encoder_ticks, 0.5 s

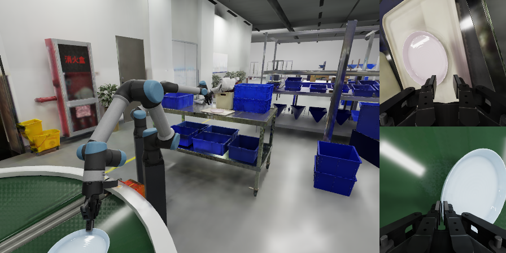R joints -312 -58 99 -159 -79 -111, -348 -956 106, -15 -47 -87, -28 -82 49, 4. L joints -174 -41 50 -127 -82 80, 887 564 221, 44 19 -88, -84 -26 -48, 28. Camera -220 -1634 659, 34 89 -29, 93 -36 0
-1507,1386,3179,244,1154,788,4,68,1579,2618,607,1115,2961,28

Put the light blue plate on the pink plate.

-1508,1382,3179,242,1154,789,0,64,1542,2632,629,1116,2957,28
